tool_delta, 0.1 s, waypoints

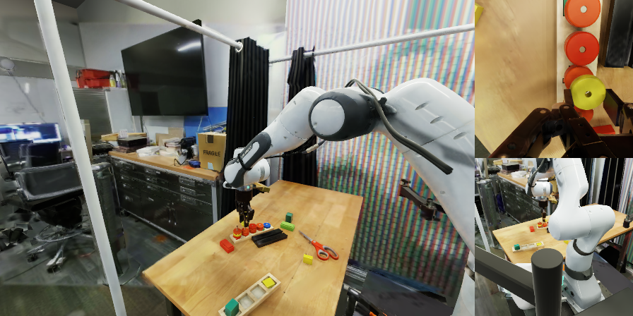R 25 487 777, 0 100 -1, 47 -1 -88, 35. Camera 563, 0 23 97, 100 1 0

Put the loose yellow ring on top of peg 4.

R500497503501501499465
